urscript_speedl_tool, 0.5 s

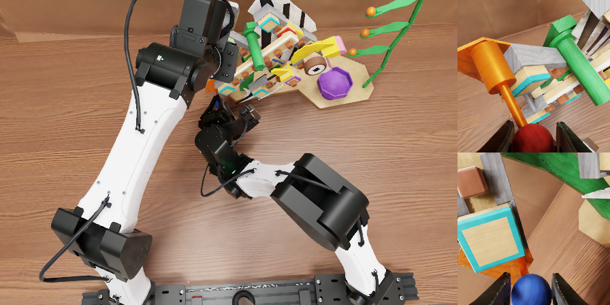R -25 772 417, -3 19 98, 51 85 -15, 30. L -20 568 417, 21 73 65, 95 1 -32, 31. Camera 888, 0 94 34, 100 0 0

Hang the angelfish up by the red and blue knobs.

speedl(in_tool([0.000, 0.000, 0.000, 0.00, 0.00, 0.00]), a=5) # right
rq_move(200) # right
speedl(in_tool([-0.001, -0.003, 0.004, 0.01, 0.00, 0.01]), a=5) # left
rq_move(200) # left
